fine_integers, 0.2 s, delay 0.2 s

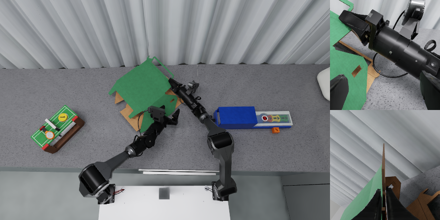R 564 -57 110, 77 64 6, 46 -47 -75, 2. L 381 -46 133, 80 -51 -32, -42 -85 31, 79. Camera -1 -4 1056, 38 -1 -92, -3 -100 0
56386,-5727,11034,-16427,1316,-12533,245,38139,-4553,13333,21936,-2579,14264,7868

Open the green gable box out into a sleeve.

56215,-5614,10848,-16563,1141,-12506,0,33937,-5502,9914,22715,-3266,14991,8586
